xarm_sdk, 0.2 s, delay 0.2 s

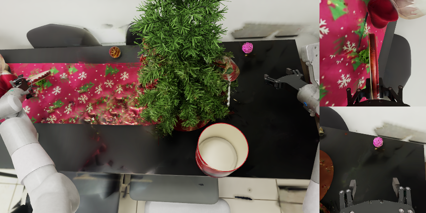R 569 -321 174, 80 22 -56, 27 -96 1, 71. L 590 640 124, 70 33 -64, 57 28 77, 15. Camera 156 -2 856, 40 11 -91, 3 -99 -11
right.set_servo_cartesian([568.5, -321.1, 173.6, 179.1, -56.0, 16.5])
right.set_gripper_position(850)
left.set_servo_cartesian([590.1, 639.7, 124.2, 129.6, 0.2, 115.5])
left.set_gripper_position(178)

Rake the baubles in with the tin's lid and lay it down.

left.set_servo_cartesian([526.4, 609.0, 122.2, 129.6, 0.1, 115.4])
left.set_gripper_position(0)
